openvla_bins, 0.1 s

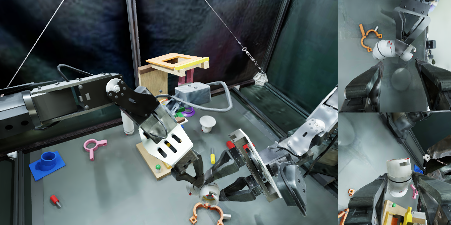R 83 149 453, -85 52 10, -53 -81 -25, 36. L 41 112 431, 58 66 47, 41 26 -87, 52. Camera 633, 1 -74 -67

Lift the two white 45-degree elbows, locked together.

128 130 127 134 119 123 0 128 128 128 127 127 127 193
